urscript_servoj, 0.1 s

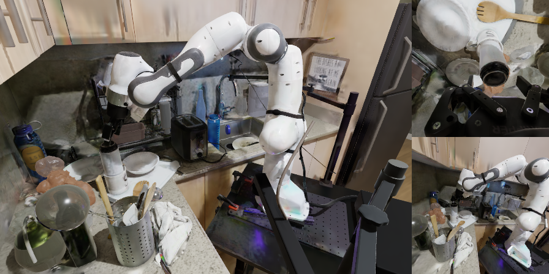R joints -13 8 39 -115 -9 143 4, 605 275 419, 32 13 -94, -42 91 -1, 86. Camera -67 775 818, 40 -79 -46, -89 -45 0
servoj([-0.2284, 0.1438, 0.6757, -2.0140, -0.1531, 2.4912, 0.0720])
rq_move(7)

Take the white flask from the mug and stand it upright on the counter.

servoj([-0.1851, 0.2752, 0.6417, -1.9945, -0.2710, 2.5697, 0.1517])
rq_move(5)
